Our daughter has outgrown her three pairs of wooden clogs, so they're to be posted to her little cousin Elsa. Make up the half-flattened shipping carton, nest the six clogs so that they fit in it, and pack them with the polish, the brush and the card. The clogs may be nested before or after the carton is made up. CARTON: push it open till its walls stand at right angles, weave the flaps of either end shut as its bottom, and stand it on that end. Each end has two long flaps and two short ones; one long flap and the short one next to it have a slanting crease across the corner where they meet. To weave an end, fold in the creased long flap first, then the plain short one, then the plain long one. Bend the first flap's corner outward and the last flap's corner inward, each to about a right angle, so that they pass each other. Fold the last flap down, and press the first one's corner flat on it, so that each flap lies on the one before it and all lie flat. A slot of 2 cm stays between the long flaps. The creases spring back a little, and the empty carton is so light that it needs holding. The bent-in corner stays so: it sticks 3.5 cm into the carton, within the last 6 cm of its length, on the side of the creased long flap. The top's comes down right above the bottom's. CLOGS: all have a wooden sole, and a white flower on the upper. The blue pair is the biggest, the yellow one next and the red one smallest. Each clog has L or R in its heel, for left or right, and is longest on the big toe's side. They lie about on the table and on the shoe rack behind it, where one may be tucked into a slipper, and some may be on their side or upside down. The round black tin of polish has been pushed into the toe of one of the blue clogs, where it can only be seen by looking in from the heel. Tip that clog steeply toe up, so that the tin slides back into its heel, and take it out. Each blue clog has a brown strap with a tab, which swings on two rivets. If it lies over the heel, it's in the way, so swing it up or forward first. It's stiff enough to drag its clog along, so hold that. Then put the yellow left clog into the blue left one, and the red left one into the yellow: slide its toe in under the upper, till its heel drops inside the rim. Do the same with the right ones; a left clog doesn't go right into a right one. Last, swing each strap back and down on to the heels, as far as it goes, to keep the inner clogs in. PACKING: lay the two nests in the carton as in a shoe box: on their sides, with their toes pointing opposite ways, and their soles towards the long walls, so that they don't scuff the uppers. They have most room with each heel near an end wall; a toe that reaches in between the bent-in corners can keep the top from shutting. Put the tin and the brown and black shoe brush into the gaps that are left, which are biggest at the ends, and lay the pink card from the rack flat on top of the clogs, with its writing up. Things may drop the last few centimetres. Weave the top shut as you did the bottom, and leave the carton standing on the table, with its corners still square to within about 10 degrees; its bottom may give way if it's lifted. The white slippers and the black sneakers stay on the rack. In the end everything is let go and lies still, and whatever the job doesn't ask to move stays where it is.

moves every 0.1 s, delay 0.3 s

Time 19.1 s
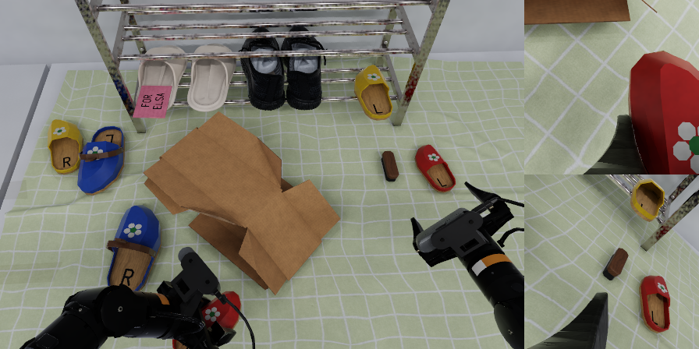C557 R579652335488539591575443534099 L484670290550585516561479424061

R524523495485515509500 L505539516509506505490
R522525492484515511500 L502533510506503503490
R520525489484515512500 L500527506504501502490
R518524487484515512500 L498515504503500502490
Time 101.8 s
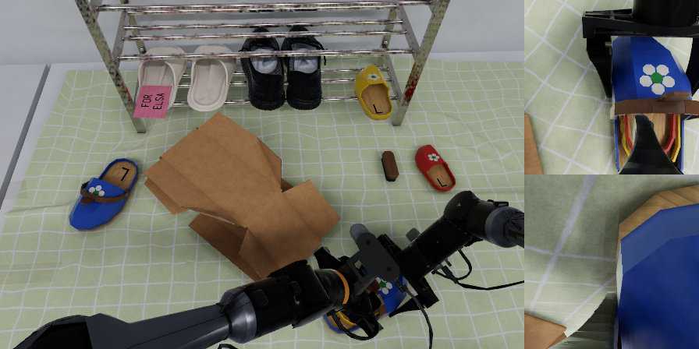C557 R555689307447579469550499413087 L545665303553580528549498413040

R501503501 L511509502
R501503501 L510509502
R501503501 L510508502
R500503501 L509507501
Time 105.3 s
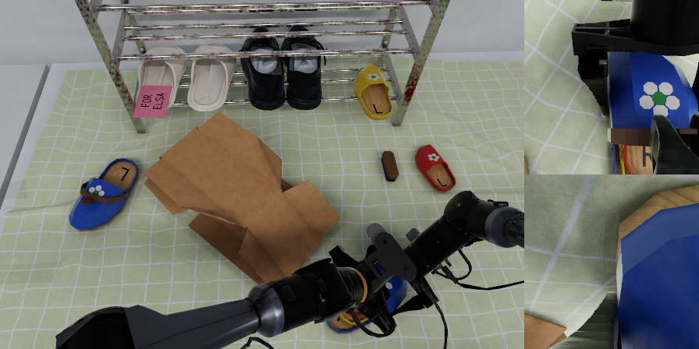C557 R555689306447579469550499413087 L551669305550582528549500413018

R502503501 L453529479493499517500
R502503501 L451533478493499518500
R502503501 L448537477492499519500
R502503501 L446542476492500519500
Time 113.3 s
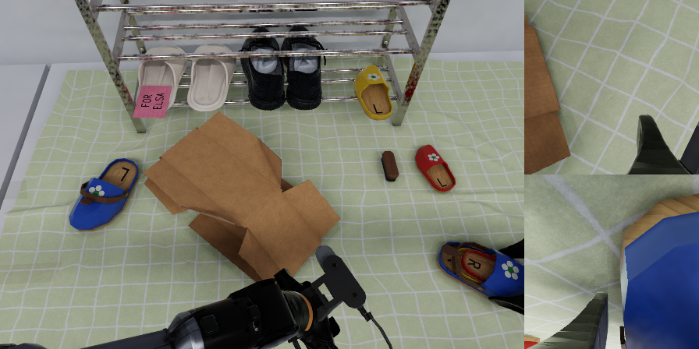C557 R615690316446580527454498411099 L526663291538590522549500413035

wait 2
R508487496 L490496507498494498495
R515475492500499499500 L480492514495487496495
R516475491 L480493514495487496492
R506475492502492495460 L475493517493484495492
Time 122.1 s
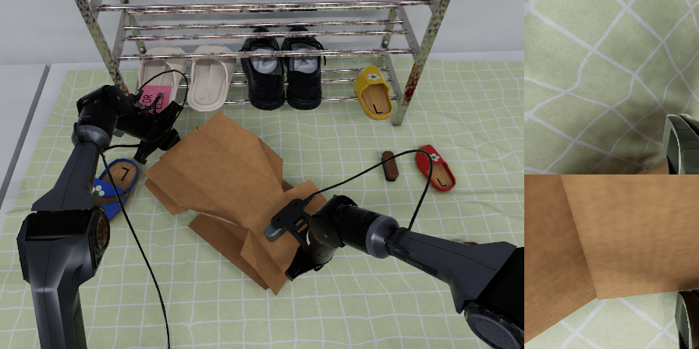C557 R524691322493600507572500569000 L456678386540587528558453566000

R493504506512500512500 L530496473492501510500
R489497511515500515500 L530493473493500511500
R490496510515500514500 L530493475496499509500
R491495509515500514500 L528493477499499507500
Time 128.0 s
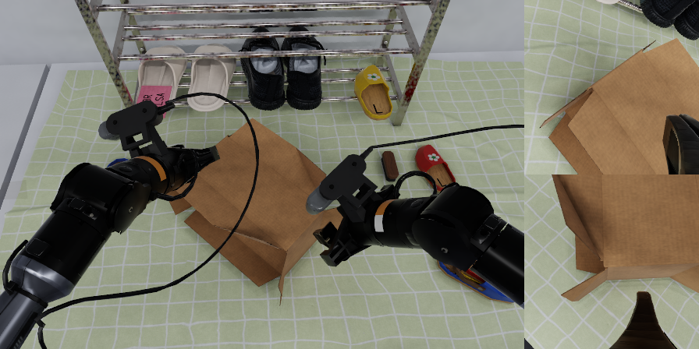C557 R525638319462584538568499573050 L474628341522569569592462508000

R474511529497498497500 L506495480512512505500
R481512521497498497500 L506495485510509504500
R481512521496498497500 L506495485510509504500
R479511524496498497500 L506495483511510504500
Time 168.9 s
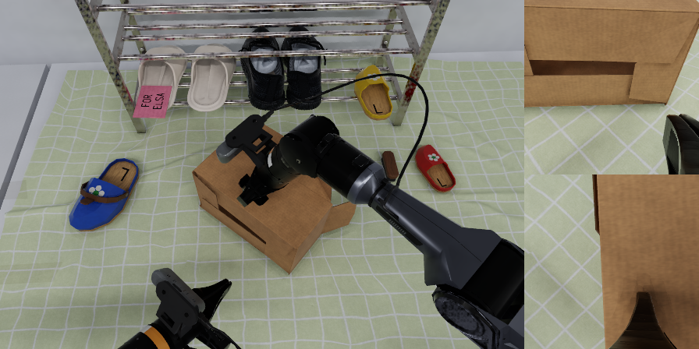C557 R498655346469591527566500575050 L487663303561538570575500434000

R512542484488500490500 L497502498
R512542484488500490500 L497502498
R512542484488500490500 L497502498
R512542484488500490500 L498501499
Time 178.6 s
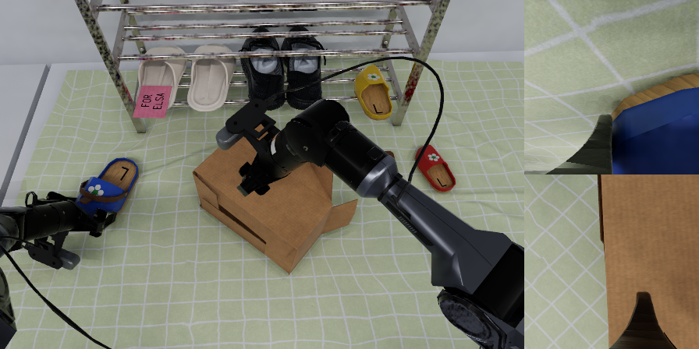C557 R498645345467590529566500575050 L413689350523579557407501536084

L502500499
L502500499
L502500499
hold
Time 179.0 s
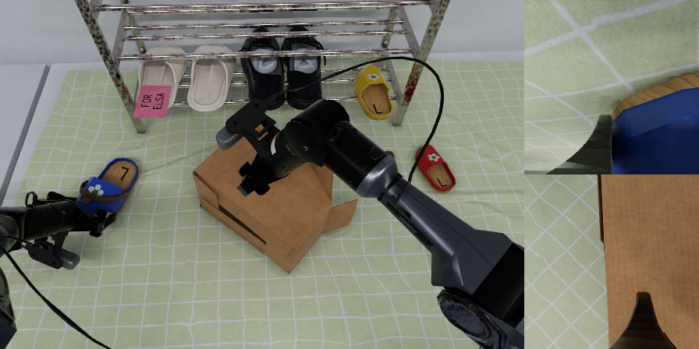C557 R498645345467590529566500575050 L413689350523579557407501536084

hold
hold
hold
hold
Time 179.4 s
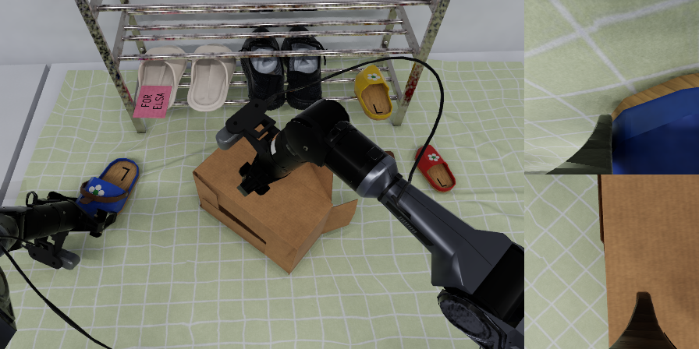C557 R498645345467590529566500575050 L413689350524579556407501537084

L502486496
L504471493500501500490
L503470493
L507475484502503502490
L510483475502505502490
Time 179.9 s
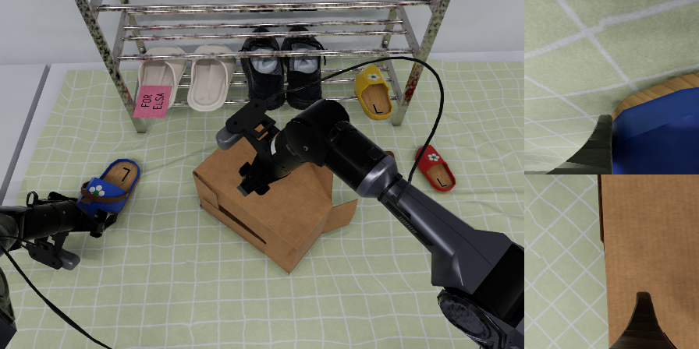C557 R498645345467590529566500575050 L414688349525580555408503538084

L513488465502507503490
L509490474502506503490
L509491475503508503490
L511492473503510503490
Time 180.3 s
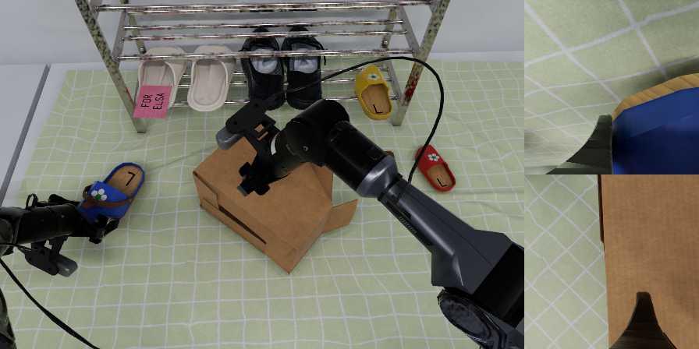C557 R498645345467590529566500575050 L418683342529580552410504543084

L515493468503512503490
L521494467503517502490
L524495469503520502490
L525495474503523502490
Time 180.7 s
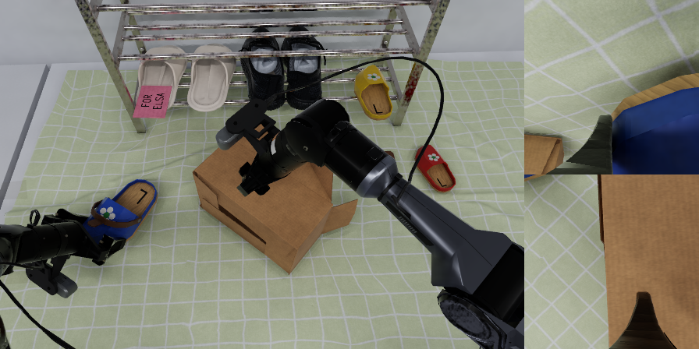C557 R498645345467590529566500575050 L424682332534581548415504553084

L525495478504523501490
L525496482504524501490
L528496484504524501490
L528497485503525501490
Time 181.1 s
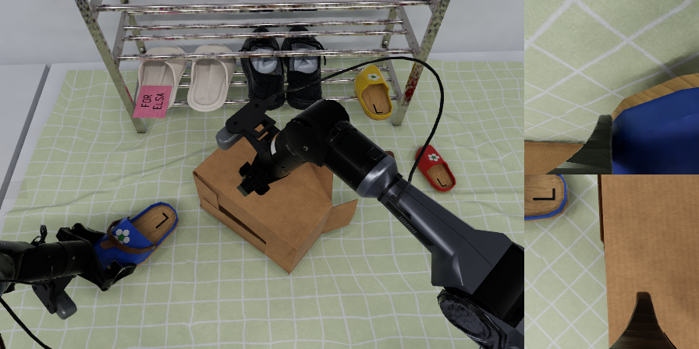C557 R498645345467590529566500575050 L433682322544581540429504570084

L528497485503525500490
L528498485503525500490
L528498486503524500490
R501501486501498501530 L525499488502522500490
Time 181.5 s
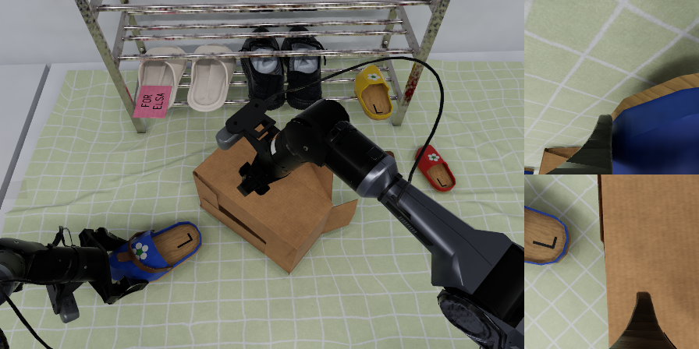C557 R498645345467590529566500575050 L442682316554580527451503587084

R502503471502496503530 L522499489502520499490
R501504462503494504516 L518499491502517499490
R499502459504493505500 L518499493502516499490
R499502458504492505500 L518499493502516499490
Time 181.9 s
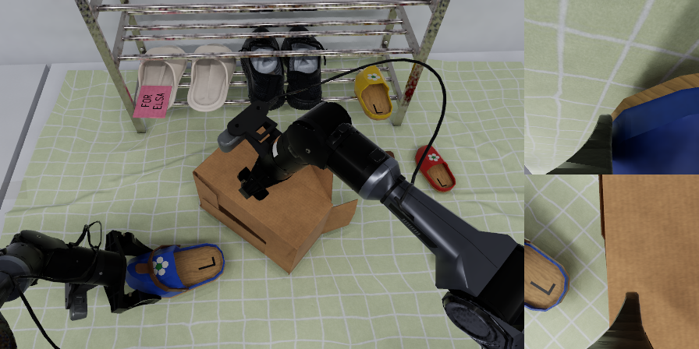C557 R500646343467590528566500575071 L451682311559580513475503597084

R499503460504492505500 L518499493502516499490
R499503459504492505500 L518499492502517499490
R499503459504492505500 L518499492502517499490
R499503460504493505500 L518499493502517499490
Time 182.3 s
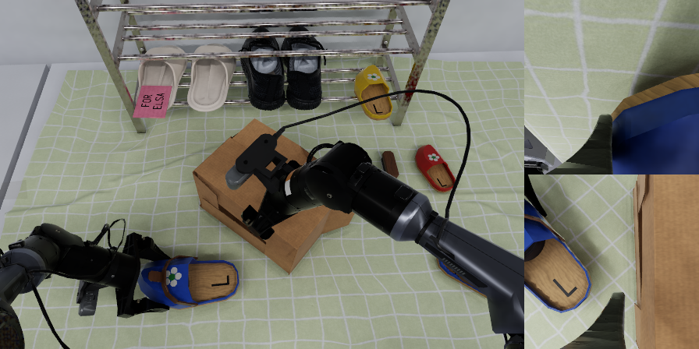C557 R501647329461588528561501580079 L458683307561579501494503600084

R499505460504493505500 L519499493502516499490
R500507459504493505500 L519500492502517499490
R500507460504493505500 L518500492502516499490
R500514464504494505500 L517503493502515499490
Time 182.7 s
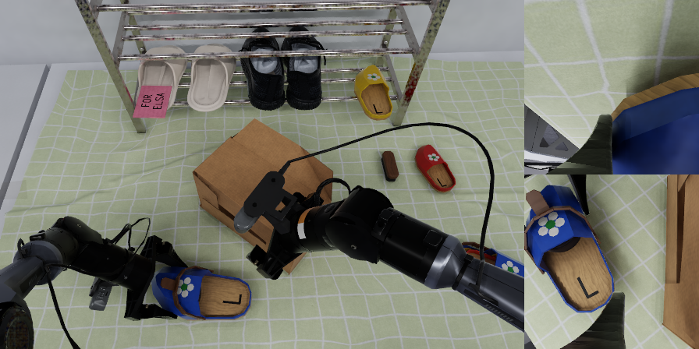C557 R502648315455585527554501584079 L464683304561579490513503599084

R500521468504494504500 L516506494502514498490
R500525471504494504500 L515507494501513498490
R500530477503495503500 L510510498502508499490
R499533482503495503500 L505512501502504499490
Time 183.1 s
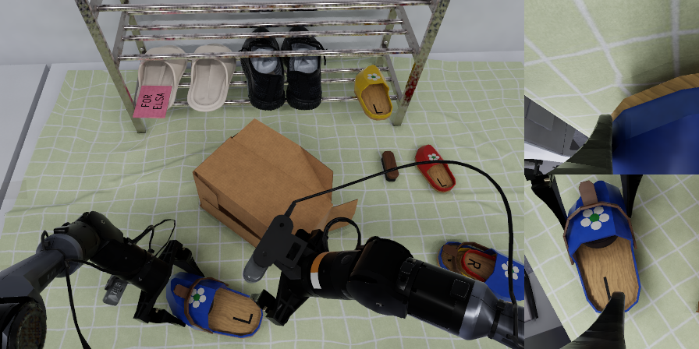C557 R503652301448582526547502588079 L470684301558578479531503595084

R498533487503496502500 L502513504
R498523491503497502500 L501510504
R497522494502497501500 L501505503
R498521495501497500500 L502502503
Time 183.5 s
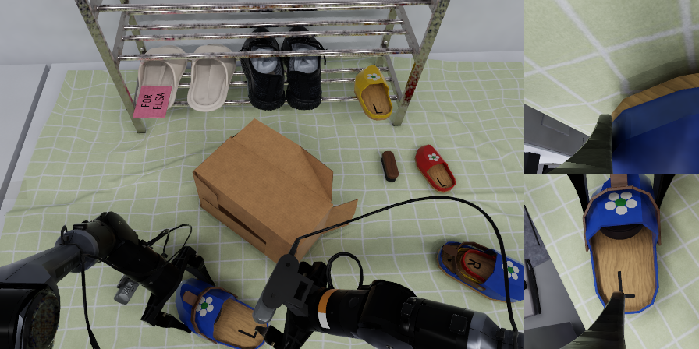C557 R504662292444579525543502590079 L472688299556578473540503592084

R498522495 L502502503
R498520494501498500500 L501502503
R498517495 L501502503
R498515496 L501502503
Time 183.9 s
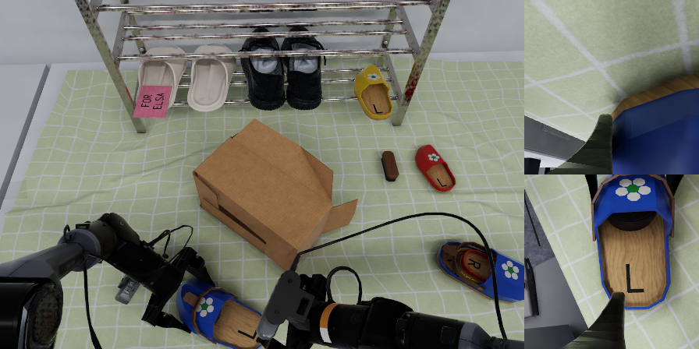C557 R504668290442578525541501591079 L472689299556578473541503591084

R499514497 L500502502
R499513497501498499500 L499502502
R499513497 L499502502
R499513497 L499502502
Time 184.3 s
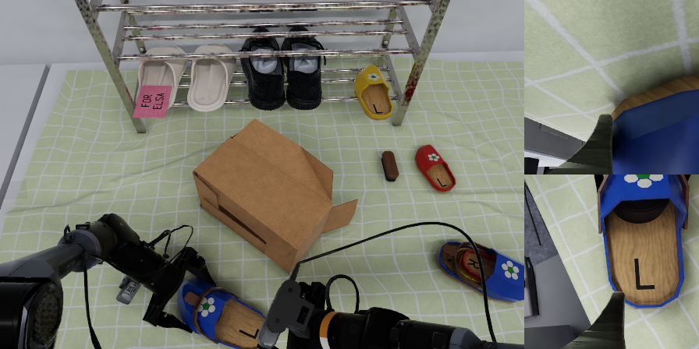C557 R504673289441577525540501592079 L473689299557578473540502592083

R499510497 L499502502
R499507498
R499505498
R499505499
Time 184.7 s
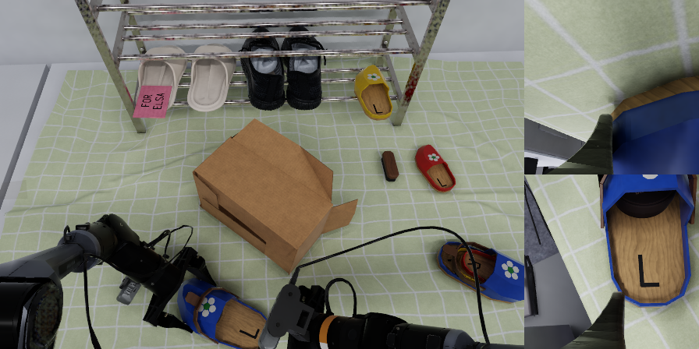C557 R505675288441577524540501592079 L473689299558577474540501592083

R499505499
R499505499
R499504499
R499503499
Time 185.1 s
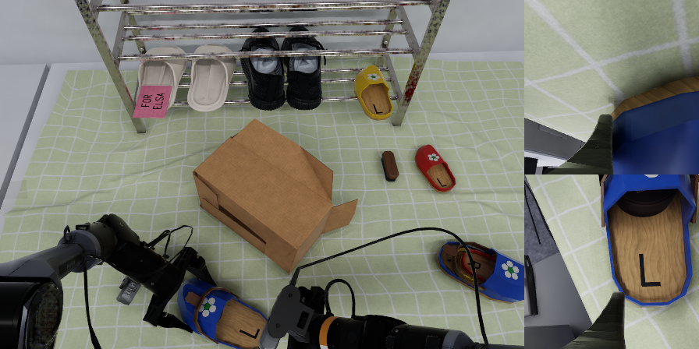C557 R505676288441577525540501592079 L473689299558577474540502592083

hold
hold
hold
hold
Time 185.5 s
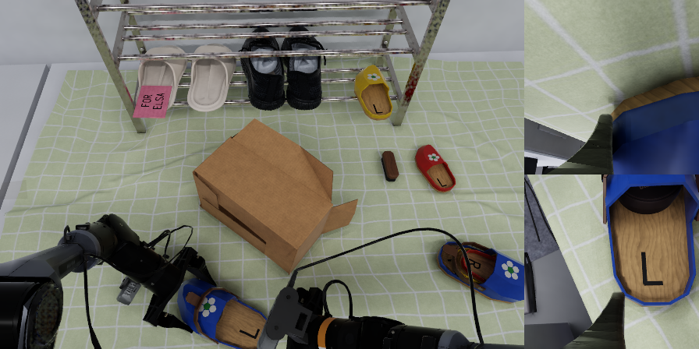C557 R504677288442578524539500592079 L473689299558577474540502592083

hold
hold
hold
hold
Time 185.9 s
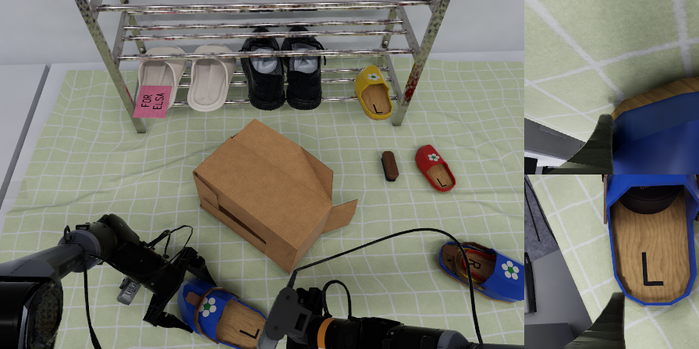C557 R504677288442578524539500592079 L473689299558577474540502592083

R511492493498500497508
R521483487497500493508
R527480484495500491505
R534474480494500489500 L501490500503500506490
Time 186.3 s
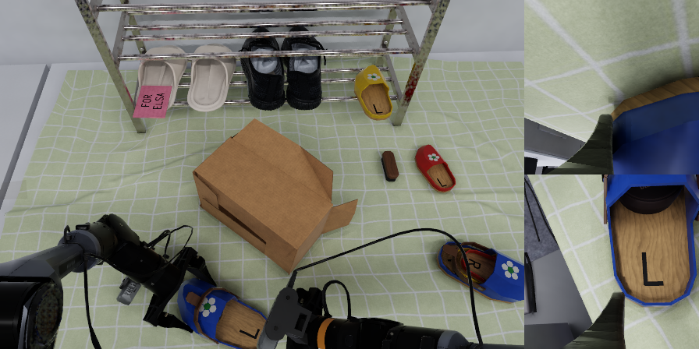C557 R504677287442578524538500592081 L473689299558577474540502592083

R538468477493500488500 L502479499506500512490
R527474483495500492500 L504471498508500518490
R515485490497500496500 L505467497509500520490
R504493496 L506467497509500521490
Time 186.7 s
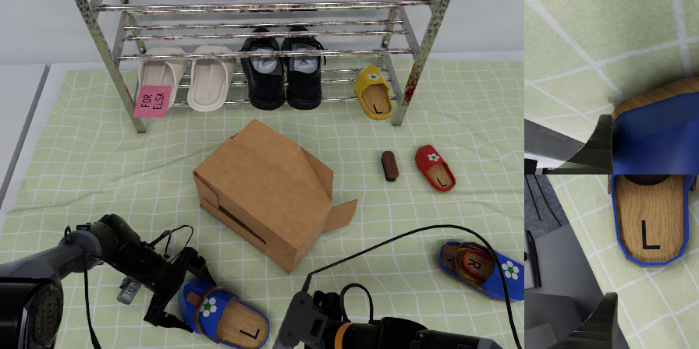C557 R513671282450584521539500592088 L473689300555579475540501592083

R501494498 L507467497509499521490
R500494499 L508467496510498521490
R500494499 L508468495510498521490
R500495499 L504475496507498515490
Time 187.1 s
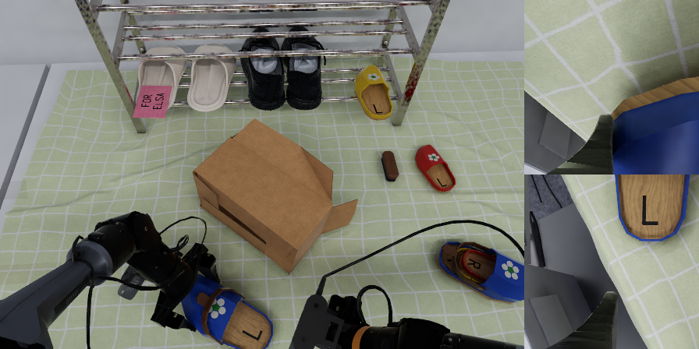C557 R519667280455587518539501592088 L476681299536591482541502591083

R499496500 L503478497506498514490
R500498500 L504479497506498513490
L505479497507498513490
L503482498506498510490
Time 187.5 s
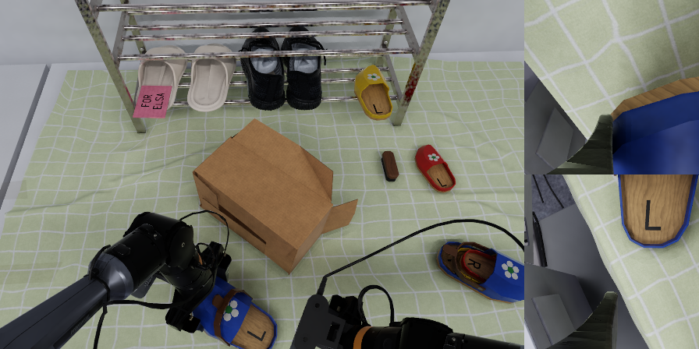C557 R519666279455587518538501592088 L479675297517598490541503591083

L501484498505498509490
L500485499505498508490
L501485499505499508490
L501486500505498508490
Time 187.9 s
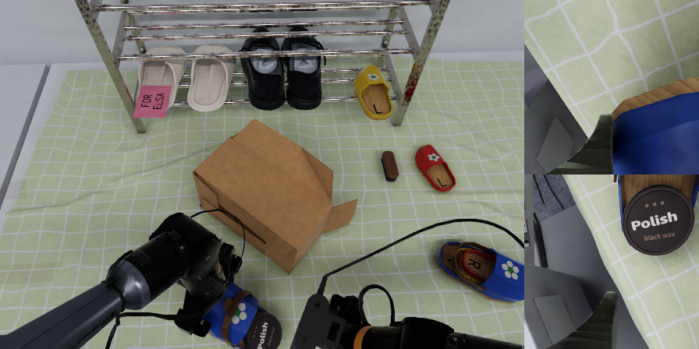C557 R519666279454587518538501592088 L482671296506600494541503591083

L501486500504498508490
L499488501504498506490
L498490501503498504490
L497491502502498503490
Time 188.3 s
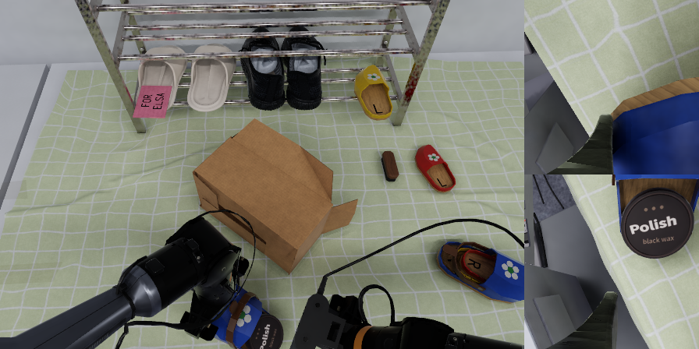C557 R519666279454587518538501592088 L483669295499600498541503591083

L497492502502498502490
L496492503502499502490
L496492502502499502490
L497493502
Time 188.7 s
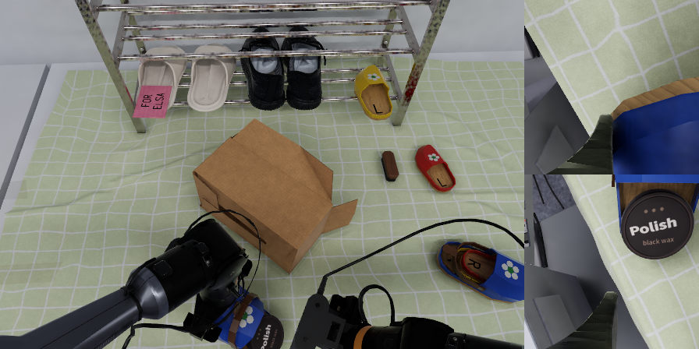C557 R519666279454587518538501592088 L484668295495600499540503592083

L498495501
L499496501
L500497500
L500498500
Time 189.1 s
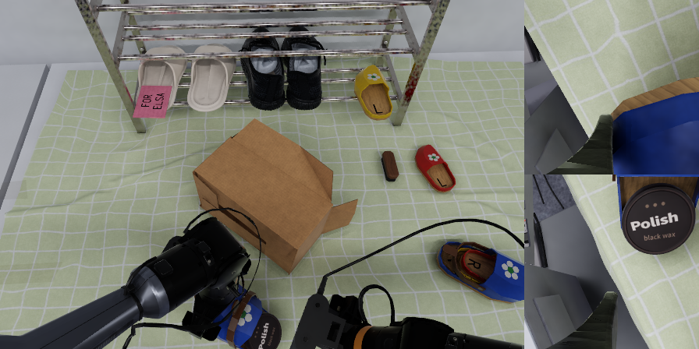C557 R519666279454587518538501592088 L483667295493600499539503592083

hold
hold
L494507503497500493490
L488514505494500486490
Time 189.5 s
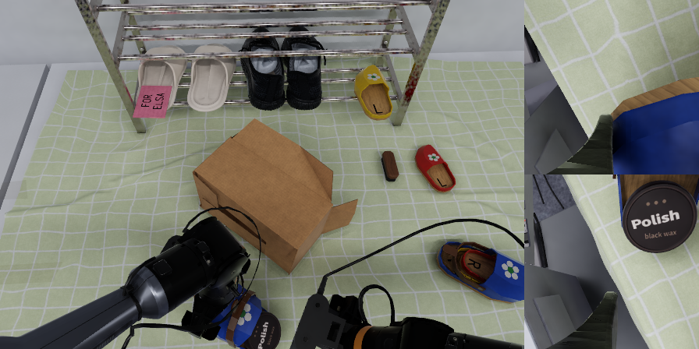C557 R519666279454587518538501592088 L483666295493600500539503592083

L485521507491501480490
L487524507490501477490
L490525507491501476490
L492525506491501476490
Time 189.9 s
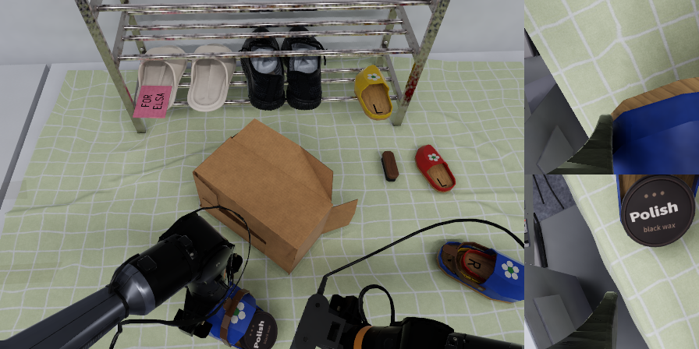C557 R519666279454587518538501592088 L480668296501600496539503592083

R486502506499500498500 L494523505492501479490
R473504512499500497500 L496523504493500482490
R462507517498500496500 L497522503493500484490
R470506513499500496500 L498517502495500488490
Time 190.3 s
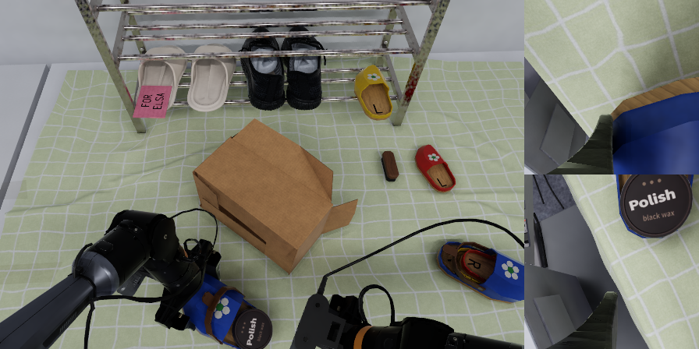C557 R518665279455587518538501592088 L475676299528595486540502592083

R472507513498500496500 L499516501495500489490
R475507513498500496500 L499515500495499489490
R475507514499500496500 L499516499494499490490
R478506512499500497500 L500514498494499491490
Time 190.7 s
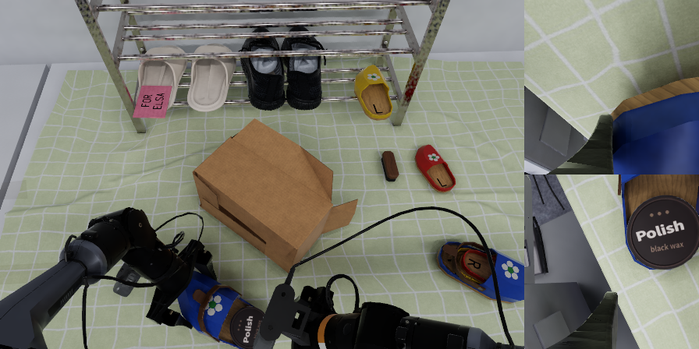C557 R508667283457589516538501593088 L474680300540590481541501591083

R482505510 L500512498495499492490
R486505509499501498500 L501510497495499493490
R490505507 L501508496496499494490
R495504506 L501509495495499495490
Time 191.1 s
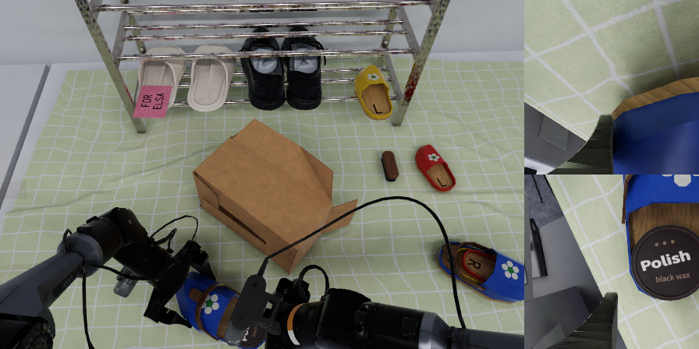C557 R499668286460590515537501593088 L473684301549585478541500591083

R498503504 L501511495495498495490
R499502503 L501512495495498495490
R499502503 L501513495495499494490
R499502503 L501512496496499495490
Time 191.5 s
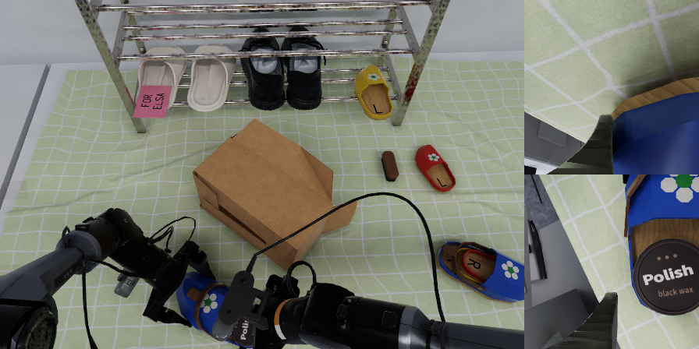C557 R497669287461591515538501593088 L473686301552583477541499591083

R500503503 L501509496496498496490
R500502502 L501506495497498497490
L501505495497498498490
L501505496497498498490
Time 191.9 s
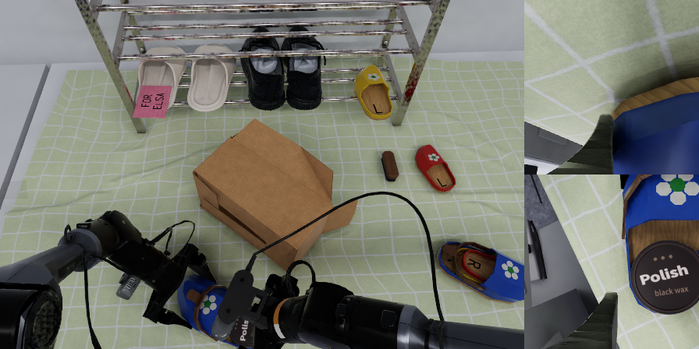C557 R497669287461591515538501593088 L473688301555580476542499591083

L501505496497498498490
L500505496497498498490
L500504496497499499490
L500503497
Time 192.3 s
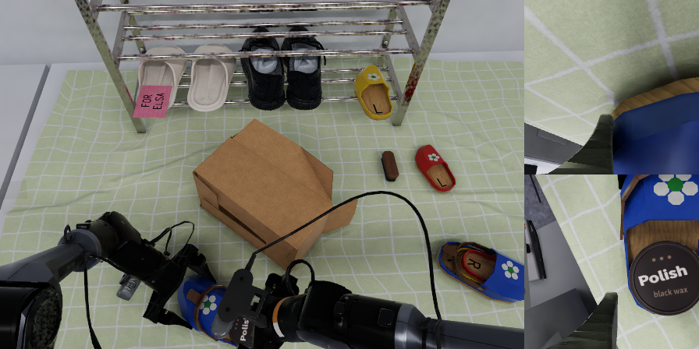C557 R497670288462591515538501592088 L473689301556579476541499591083

L500502497
L500502498
L500502498
L500502498
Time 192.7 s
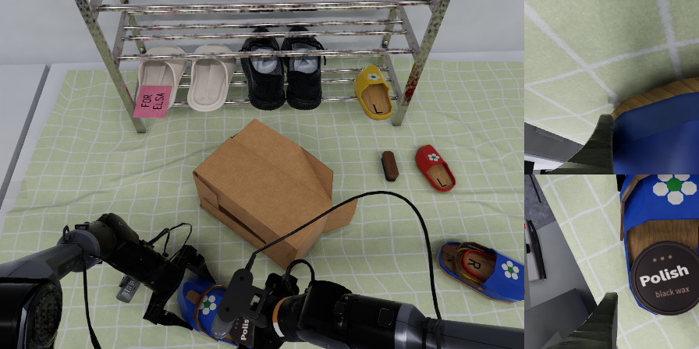C557 R497670288462591515538501592088 L473689301557578475539500592083

R497513504500499500500 L500502498
R495523506 L500502498
R494524506501498501500 L500502498
R494523505 L500502498
R495520504502498502500 L500502498
R495518504 L500502498
